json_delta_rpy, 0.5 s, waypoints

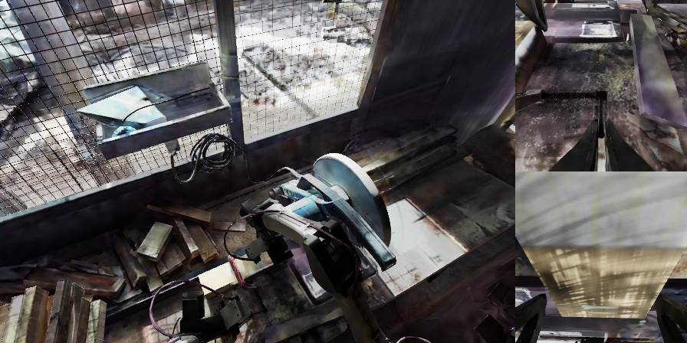R 371 -29 45, 6 -25 -97, 94 33 -3, 90. L 172 87 43, 31 -83 -46, -94 -35 1, 5. Camera -90 59 908, 70 -4 -71, -9 -100 -3

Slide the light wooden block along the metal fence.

{"right": {"position": {"x": 4.5, "y": -10.1, "z": -7.4}, "rotation": {"roll": 0.0, "pitch": -0.9, "yaw": 0.6}, "grip": 0.53}, "left": {"position": {"x": -0.2, "y": 0.6, "z": -0.4}, "rotation": {"roll": -0.2, "pitch": -0.1, "yaw": -0.4}, "grip": 0.02}}
